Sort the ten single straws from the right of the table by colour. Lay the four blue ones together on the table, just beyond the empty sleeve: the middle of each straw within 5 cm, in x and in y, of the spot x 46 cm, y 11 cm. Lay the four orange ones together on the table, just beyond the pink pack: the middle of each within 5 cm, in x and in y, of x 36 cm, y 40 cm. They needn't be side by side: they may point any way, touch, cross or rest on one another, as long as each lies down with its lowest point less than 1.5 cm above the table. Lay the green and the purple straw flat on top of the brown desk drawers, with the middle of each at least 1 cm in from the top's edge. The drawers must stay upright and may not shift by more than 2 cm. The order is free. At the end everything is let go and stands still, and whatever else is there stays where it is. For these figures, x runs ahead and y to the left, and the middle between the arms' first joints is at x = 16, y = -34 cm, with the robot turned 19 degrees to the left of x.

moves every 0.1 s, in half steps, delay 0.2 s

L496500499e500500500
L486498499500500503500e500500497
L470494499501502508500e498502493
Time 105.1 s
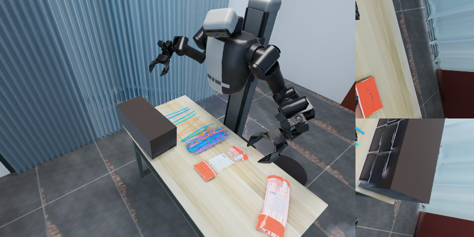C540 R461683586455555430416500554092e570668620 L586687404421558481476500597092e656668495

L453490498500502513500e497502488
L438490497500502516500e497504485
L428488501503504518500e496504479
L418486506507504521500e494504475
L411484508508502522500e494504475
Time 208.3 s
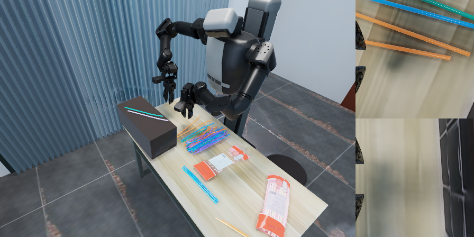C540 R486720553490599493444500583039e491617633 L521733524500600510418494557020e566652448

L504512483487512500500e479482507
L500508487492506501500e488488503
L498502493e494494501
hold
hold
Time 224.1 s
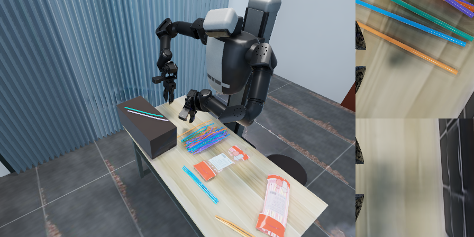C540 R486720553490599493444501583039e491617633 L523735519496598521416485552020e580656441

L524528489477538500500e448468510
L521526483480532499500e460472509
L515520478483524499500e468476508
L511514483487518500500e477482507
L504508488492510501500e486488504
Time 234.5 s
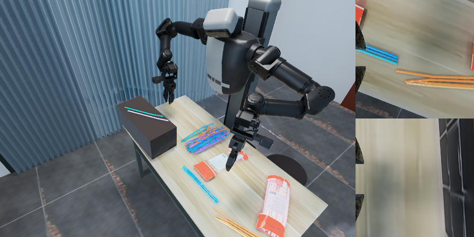C540 R486720553490599493444501583039e491617633 L563700394482594471449466421020e650628427

L489532530509506502500e498524506
L482542542512508502500e494532508
L473550553513512500500e488538508
L466554568516516500500e483544509
L457558583519518502500e478550511
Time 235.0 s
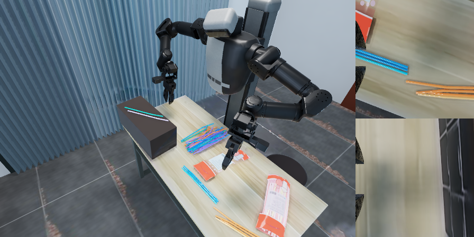C540 R486720553490599493444501583039e491617633 L559708403479596480444472422020e648634428

L447558598520522503500e470552512
L438556612520526503500e461554510
L430552626520532503500e451556510
L424548639517538504500e443554511
L423540651516542505500e434550509
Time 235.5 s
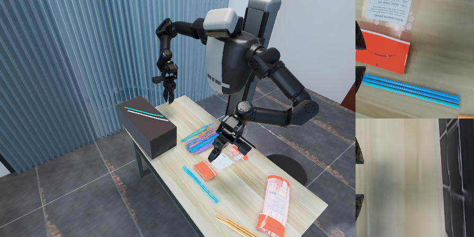C540 R486720553490599493444501583039e491617633 L545722428475597501429482432020e640646431

L427530662515548504500e427546508
L433522664512552504500e418540509
L441516666509554505500e413532507
L455514661505558504500e408524506
L469512654499562504500e404516505
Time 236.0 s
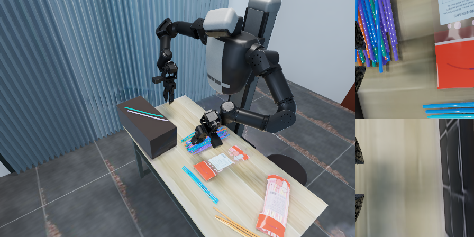C540 R486720553490599493444501583039e491617633 L527729468476594523408485465020e622656433

L484512641493562502500e403506506
L499514622489562501500e404498505
L511518604486562502500e408490506
L523524580482560501500e414482505
L529526559480556499500e419476505
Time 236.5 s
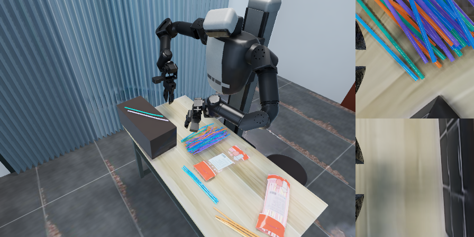C540 R486720553490599493444501583039e491617633 L523732502488595528403482519020e600658435

L532530536477552500500e425472504
L532532515476548498500e432470505
L531532499476544498500e442470505
L526528487477538500500e451470504
L525526479480532499500e459474503
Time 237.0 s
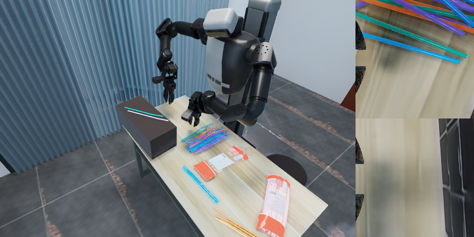C540 R486720553490599493444501583039e491617633 L531738511498599513422490561020e582652436

L517520475483526499500e468478502
L512516479486518499500e476484504
L507510485490510500500e485490503
L503504493496504499500e494496501
L501502496
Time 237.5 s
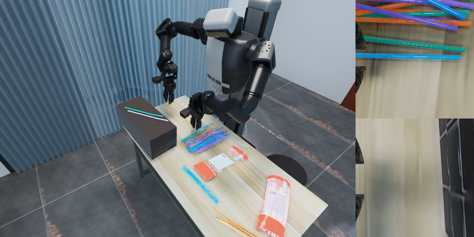C540 R486720553490599493444501583039e491617633 L534742507500600501435499576020e575648437

hold
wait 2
L500512500
L500524500500498500500
L502520501
L504516501
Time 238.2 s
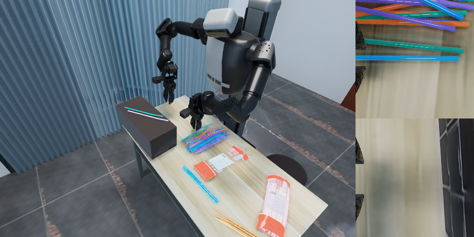C540 R486720553490599493444501583039e491617633 L534745507500600500435500576020e574648438

L502516501e489496504
L502516501e489494504
L500510497
L497504497500500500479
L498502499500500500479
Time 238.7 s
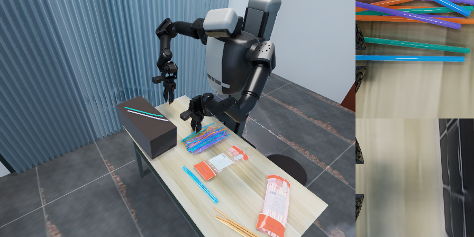C540 R486720553490599493444501583039e491617633 L535748507500600500435500576020e573648439

L498500499500500500487
L500500500500500500495
L498500499500500500495
L500500500500500500495
L500482500
L500464500
L499438479506496505495
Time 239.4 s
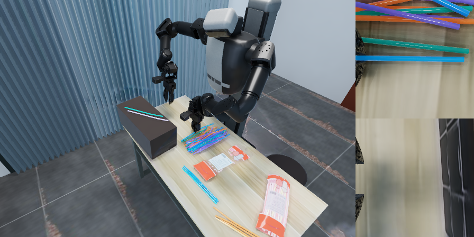C540 R486720553490599493444501583039e491617633 L535747507500600500435500576006e574646436

L500422459511494509495
L499408438517490517495e580432416
L498402435524488522495e610424414
L501406432524486522495
L502412437525486523495
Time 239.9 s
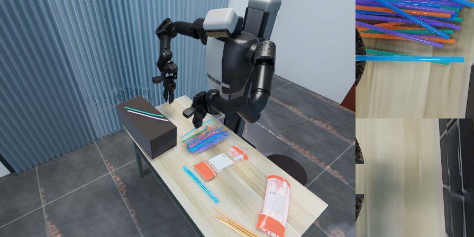C540 R486720553490599493444501583039e491617633 L535728497490599512432484571006e586637425

L502448463516492513495
L502484481
hold
hold
hold
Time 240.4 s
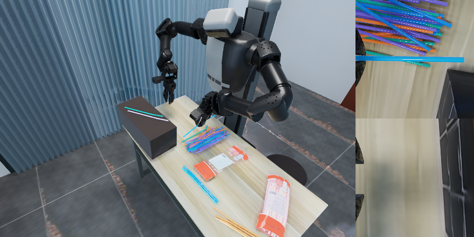C540 R486720553490599493444501583039e491617633 L535717489480595522430470565006e605628416

L493500499502496501495e502504501
L477502494505486504495e507514503
L455508482511470506495e518526507
L438516463515454507495e527538511
L428524437517442508495e537544514
L431532407517432508495e545546518
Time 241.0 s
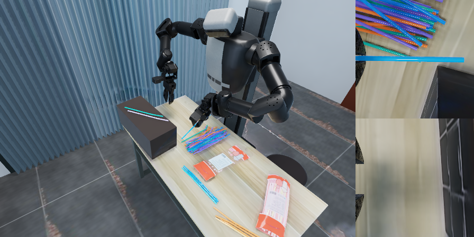C540 R486720553490599493444501583039e491617633 L528718487473593524422464552006e607631417

L447544371512424507495e553546520
L474558338506420505495e559542522
L508568314502418501495e562536524
L544570302497420497495e564528523
L575568304491428495495e559518522
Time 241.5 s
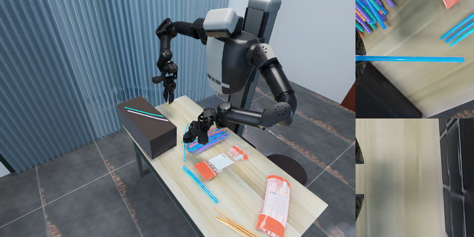C540 R486720553490599493444501583039e491617633 L514728457454588509411454492005e618641422

L595560320488436493495e553512520
L602550351489446491495e546508516
L588534391491460492495e536504513
L558520434494478495495e522500508
L526510474497492497495e510500503
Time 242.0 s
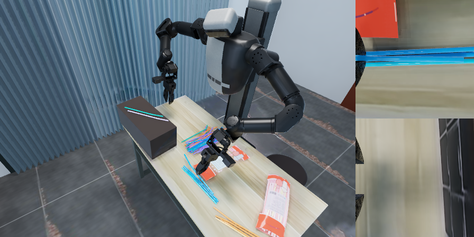C540 R486720553490599493444501583039e491617633 L535742410463589474428455447006e631645426

L508504493
hold
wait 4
L502512501
L500524500
L502520501500500500514
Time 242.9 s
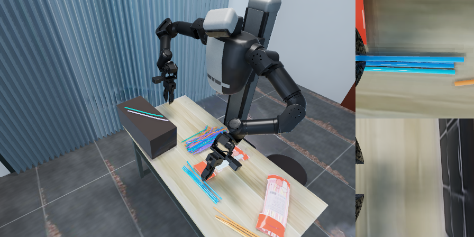C540 R486720553490599493444501583039e491617633 L538744407464589472430454445006e633645427

L502508501500500500509
L500500500500500500507
L500500500
hold
hold
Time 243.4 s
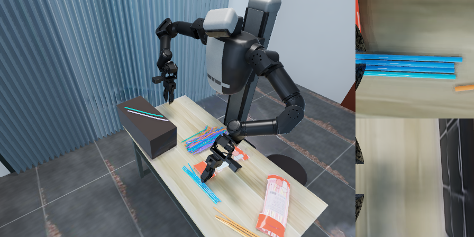C540 R486720553490599493444501583039e491617633 L538746407464589472430454445013e633646428

hold
L506484505
L512468510
L524436522500500500527e537470496
L533414529502500501527e546456493
L535402533502500501520
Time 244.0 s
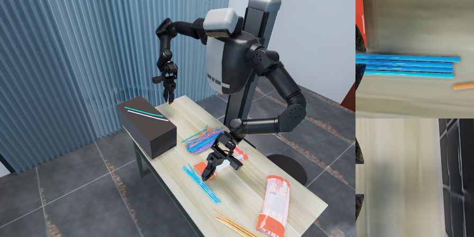C540 R486720553490599493444501583039e491617633 L540742408465589471430455445016e635644427

L537400530500502500507
L519438521
L505478504
hold
hold
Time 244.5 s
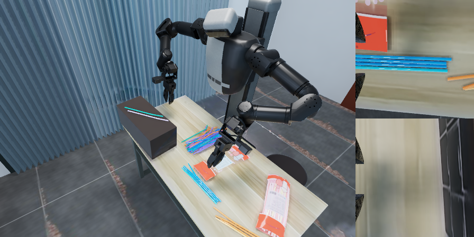C540 R486720553490599493444501583039e491617633 L547723414464589472430455445039e643632424

hold
hold
hold
hold
hold
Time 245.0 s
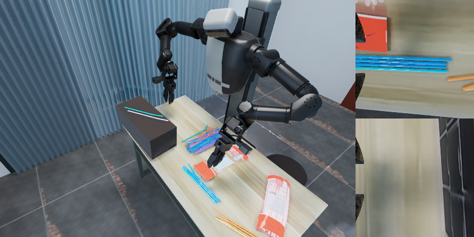C540 R486720553490599493444501583039e491617633 L548723414464589472430455445039e643632424

hold
hold
hold
hold
hold
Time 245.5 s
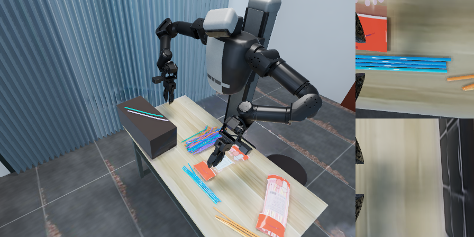C540 R486720553490599493444501583039e491617633 L548723414464589472430455445039e643632424

hold
hold
hold
hold
hold
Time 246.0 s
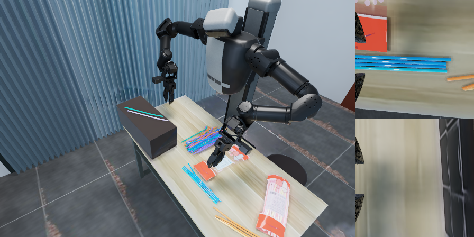C540 R486720553490599493444501583039e491617633 L548723414464589472430455445039e643632424

done
